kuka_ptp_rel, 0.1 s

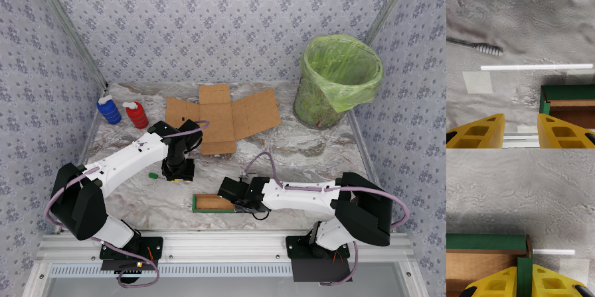R joints 65 89 47 -41 13 65, 143 -79 27, 26 1 -97, -1 -100 -1, 8. L joints -37 90 69 -71 3 -36, 206 140 104, -5 -1 -100, -2 -100 1, 24. Camera -112 -1 853, 50 0 -87, 0 -100 -1

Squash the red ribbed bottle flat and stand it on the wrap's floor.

R: PTP_REL {A1 0.61, A2 -0.16, A3 -0.16, A4 -0.16, A5 0.05, A6 0.64}
R: GRIP(2.5)
L: PTP_REL {A1 -0.15, A2 -0.06, A3 -0.01, A4 -0.02, A5 -0.07, A6 -0.17}
L: GRIP(23.9)
